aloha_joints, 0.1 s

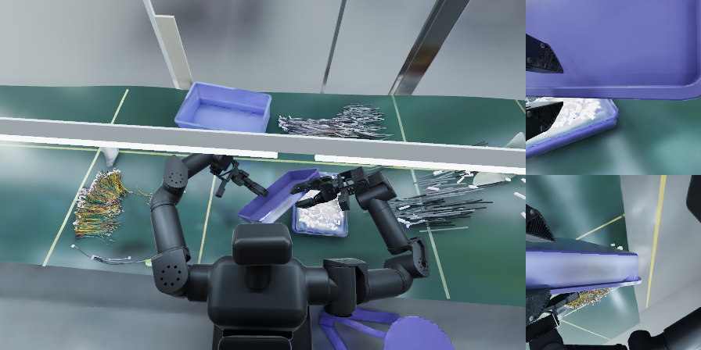R joints -23 -59 14 -112 -28 -33 79, 333 -112 390, -14 88 -45, 49 46 74, 52. L joints -95 23 -118 -59 -64 -57 53, 425 4 210, -35 -82 -45, 32 35 -88, 34. Camera -110 -24 1345, 49 3 -87, 5 -100 -1
[-1.656, 0.395, -2.066, -1.026, -1.122, -1.003, 0.931, 0.31, -0.394, -1.030, 0.249, -1.955, -0.481, -0.576, 1.387, 0.48]

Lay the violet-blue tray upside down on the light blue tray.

[-1.689, 0.405, -2.091, -0.982, -1.199, -1.031, 1.051, 0.37, -0.394, -1.030, 0.249, -1.955, -0.481, -0.576, 1.387, 0.10]
